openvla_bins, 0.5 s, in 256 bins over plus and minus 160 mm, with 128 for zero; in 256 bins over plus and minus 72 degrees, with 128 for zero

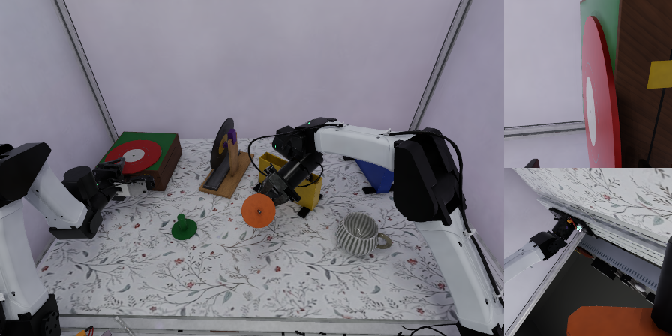R 10 92 649, -73 66 -16, 67 74 2, 20. L -384 2 848, 11 -54 84, 1 84 54, 58. Camera 654, -2 -76 -65

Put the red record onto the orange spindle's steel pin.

128 128 128 128 128 128 0 128 129 129 128 128 128 149
